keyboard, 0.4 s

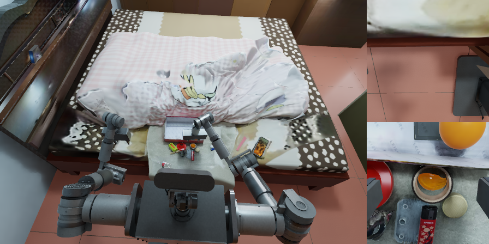R 90 1178 641, -2 98 19, 100 0 6, 63. L -383 1140 596, 2 100 1, 100 -2 -6, 80. Camera 1263, 2 83 56, 100 -2 0

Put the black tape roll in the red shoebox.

R> a1 f27 s6
